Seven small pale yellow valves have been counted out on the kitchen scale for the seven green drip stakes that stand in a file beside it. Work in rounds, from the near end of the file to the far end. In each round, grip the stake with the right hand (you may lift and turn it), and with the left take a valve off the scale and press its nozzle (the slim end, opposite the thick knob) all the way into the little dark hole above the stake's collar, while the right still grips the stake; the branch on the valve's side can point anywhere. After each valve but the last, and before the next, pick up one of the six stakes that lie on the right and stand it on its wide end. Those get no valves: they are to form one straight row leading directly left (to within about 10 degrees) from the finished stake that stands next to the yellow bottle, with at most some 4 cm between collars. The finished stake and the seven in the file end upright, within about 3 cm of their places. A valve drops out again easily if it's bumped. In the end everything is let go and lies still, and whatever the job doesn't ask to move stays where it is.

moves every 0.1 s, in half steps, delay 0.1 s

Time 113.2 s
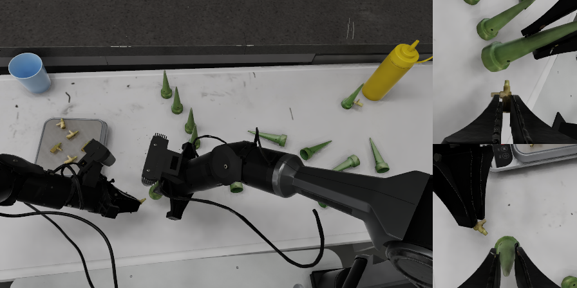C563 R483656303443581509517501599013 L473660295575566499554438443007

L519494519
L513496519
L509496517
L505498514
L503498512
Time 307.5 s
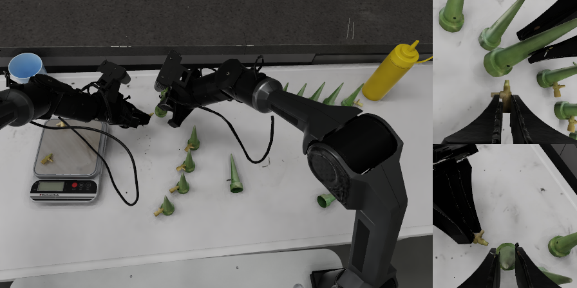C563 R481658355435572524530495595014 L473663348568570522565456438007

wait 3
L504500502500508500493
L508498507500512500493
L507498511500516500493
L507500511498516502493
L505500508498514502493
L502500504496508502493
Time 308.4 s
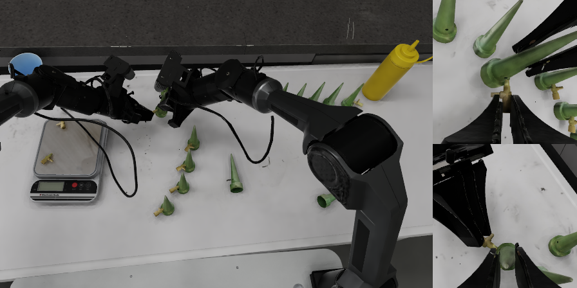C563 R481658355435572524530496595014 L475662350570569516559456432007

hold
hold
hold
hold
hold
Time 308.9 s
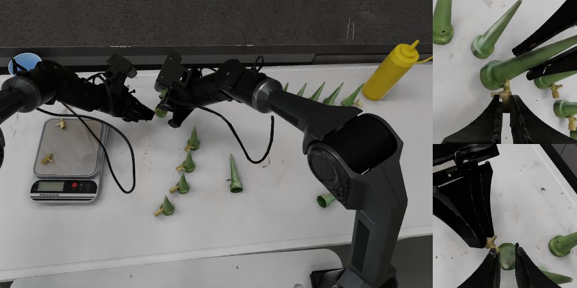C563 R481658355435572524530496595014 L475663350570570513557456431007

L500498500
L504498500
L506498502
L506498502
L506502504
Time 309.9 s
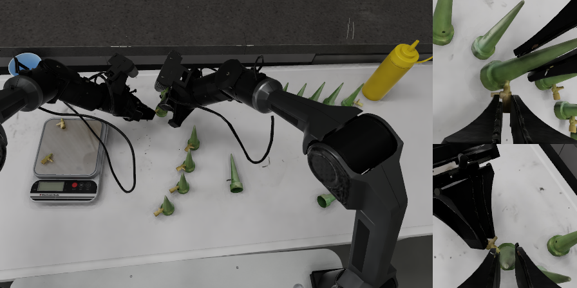C563 R481658355435572525530495595014 L476663351570570513557455431007

L500502504
L500502504
L500502504
L500500504
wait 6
L504500504
L508500505
L510500507
L510502507
L504502504
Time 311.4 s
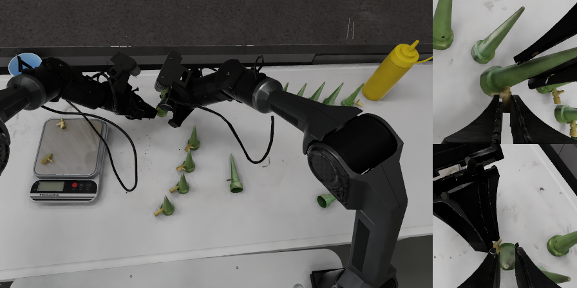C563 R481658355435572525530495595014 L477663352570570513557455431007

L500500500
hold
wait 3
L498500500502500500514
hold
L500500500502500500519
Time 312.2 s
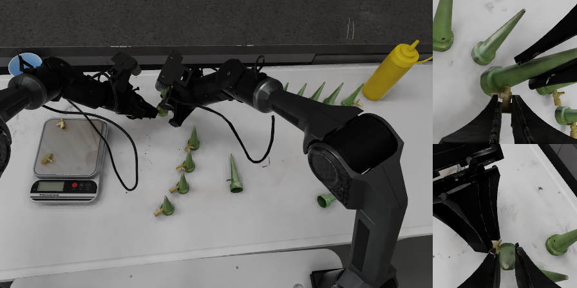C563 R481658355435572525530495595014 L477663352570570513557456431014

L500500496500500500510
L500500494500500500505
L502498496
L502496498
L502494500
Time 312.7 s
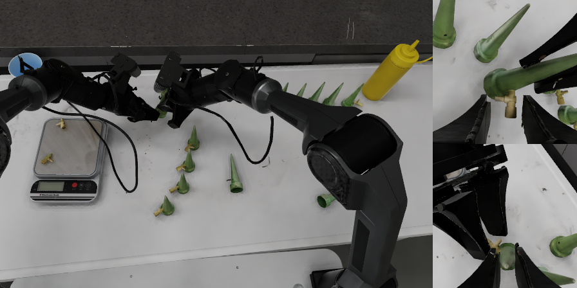C563 R481658354435572524530495595014 L477664352570570514558456431028

L500494498
L498494498
L492492495
L486490493
R508496497 L479482488
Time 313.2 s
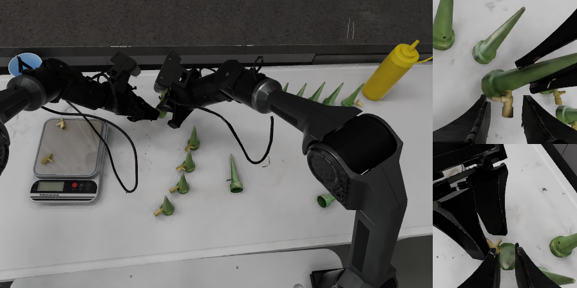C563 R481658354435572524530495595014 L477663352570570514558456431028

R515492489500500498490 L473474484500498500500
R536482473496496496490 L469464484502496498500
R555476460497494492490 L469460482504494500500
R549480465497494492490 L477470486
R550498476493490487490 L479470486504496500500
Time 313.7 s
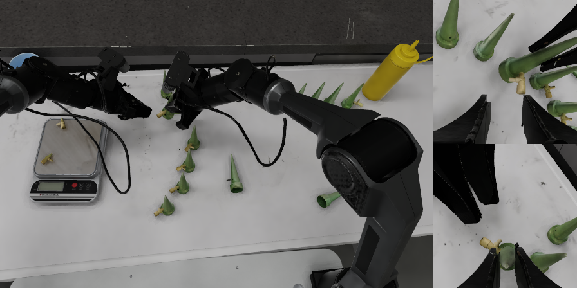C563 R487655351436573523529495596014 L473656350570569518560458431028

R555516486487486481490 L477468488504494500500
R552538498486486477490 L475470488504492500500
R541544509487486479490 L478476492504492500500
R521542510491490485490 L484488497
R514548505493494489490 L490500501
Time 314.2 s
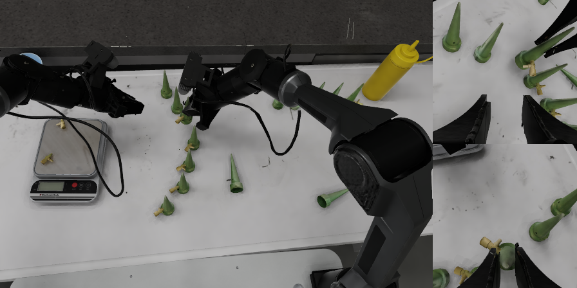C563 R496656350442580513521499598014 L470648347569568524561461431028

R508546501492496493490 L492506503
R504540500494496496490 L492508503
R504538500494496496490 L492508505
R502534500 L492506505
R502532500 L494506506
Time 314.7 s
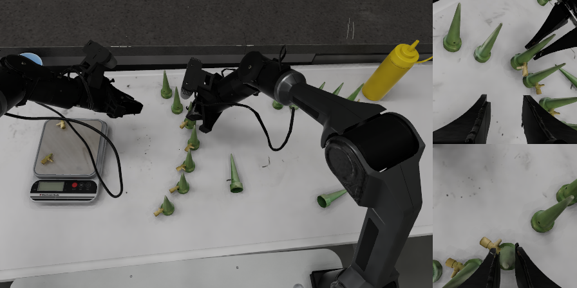C563 R497662350445583510519501598014 L469648347569568524562462431028

R502530500 L496506504
R500532500 L498506502
R502534498496500498490 L500506502
R502532498 L500504500
R502528496 L500504500
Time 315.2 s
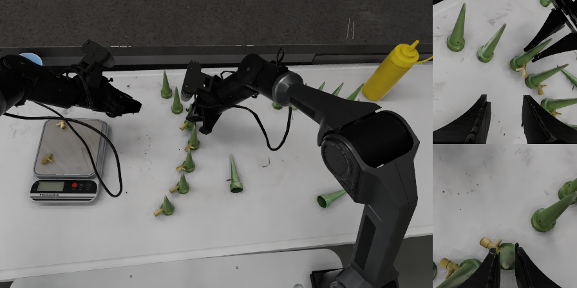C563 R497665350445583509518501598014 L468648348569568525563461432028

R502524496
R502520496
R502518496
R502520496
R502516496
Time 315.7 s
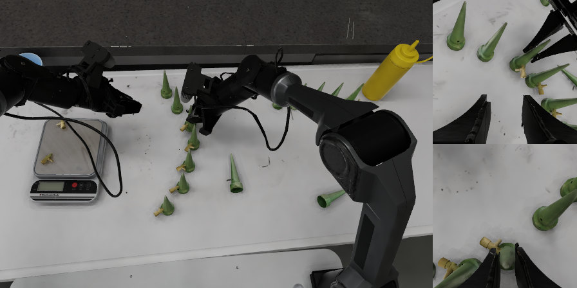C563 R497666350445583509518502598014 L468648348569568525563461433028

R500512496
R500506498
hold
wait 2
R500500498500500500514
R500500500500500500511
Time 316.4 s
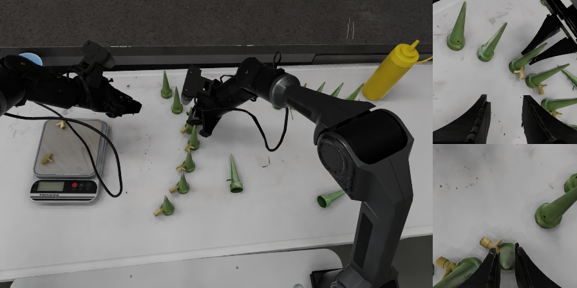C563 R498668350446584508518503598014 L468648348569568525563461433028

R500500500500500500508
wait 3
R502494500 L498500500
R504488498 L496502498
R514470497 L488504495502498502500
R526452496502502500500 L481506491502498504500
R543434493506510502500 L469508484504496506500
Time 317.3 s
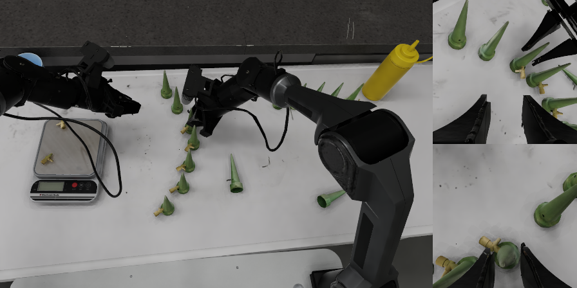C563 R498667350446583509519502598023 L467649347568569525564461433028

R555426488508514505500 L459506481505494510500
R543446489506512502500 L469502484507496509500
R545466487498518502500 L463506481507496511500
R550480480488526501500 L454508477507494513500
R560492472478534498500 L442512472509492515500
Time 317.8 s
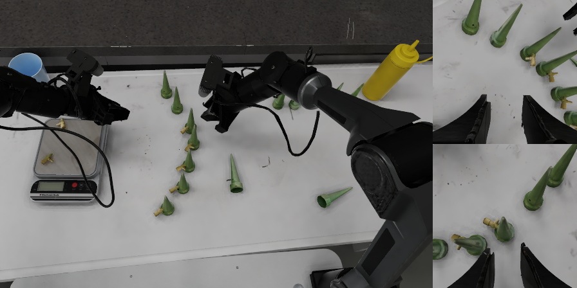C563 R507657348445582515527501596023 L461651344564571529568465436028

R564500471472538498500 L436514471509492517500
R566506469470538496500 L436516469509492519500
R567512465468538496500 L436518469509492519500
R567512463468540496500 L434520469507492519500
R565514463468540494500 L434522469507490519500
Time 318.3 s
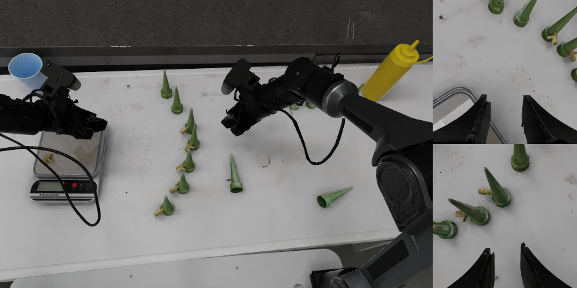C563 R520656343450585515552516584023 L449653338555575537576474440028

R565514463468540494500 L434522467507490521496
R565514465468540494500 L434522467507490521500
R565516463468540494500 L432522467505492520500
R563518462468540494500 L432524467505492520500
R563518460468540494500 L434524467502490522500
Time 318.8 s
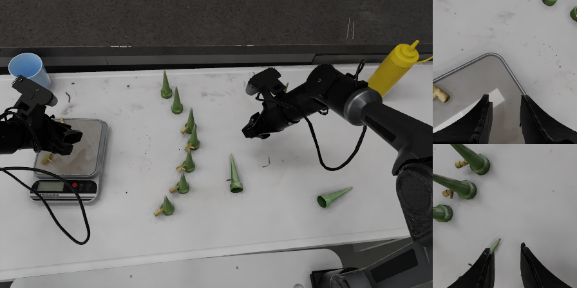C563 R532658338456589512574528561023 L436656332543579544583485446025

R563518460468540494500 L434526469502490522500
R563518460468542494500 L440524472503492520500
R561520460468542494500 L446524474501494518500
R561520460468542494500 L456520477499496516500
R561520458468540494500 L463520481499496514500
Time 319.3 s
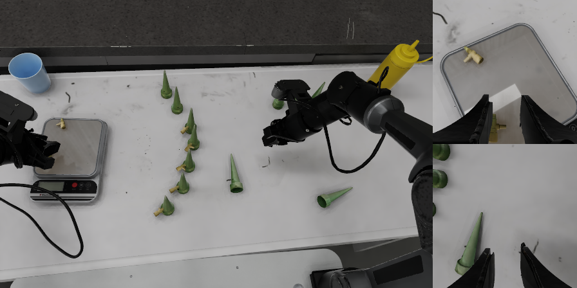C563 R543659332461592509589535531023 L425658327531581549588496452025

R559520458468540494500 L475516486499498510500
R559520456469540492500 L485514491497500508500
R557522456469542492500 L490512493498502506500
R559522456468542494500 L492512495
R557522456468542494505 L492512495
